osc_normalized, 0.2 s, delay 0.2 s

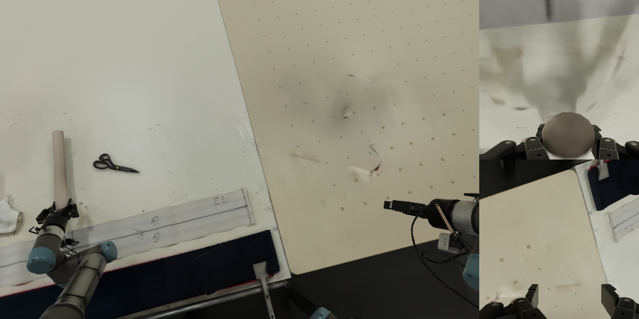R 447 -493 372, 30 30 -91, 29 88 38, 75. L 711 644 35, 75 15 -64, -4 98 18, 51. Camera 424 -1 1175, 29 -8 -95, -18 -98 3

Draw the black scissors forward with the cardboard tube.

[0.000, 0.000, 0.000, 0.000, 0.000, 0.000, -0.69, 0.000, 0.000, 0.000, 0.003, -0.002, -0.003, -0.74]
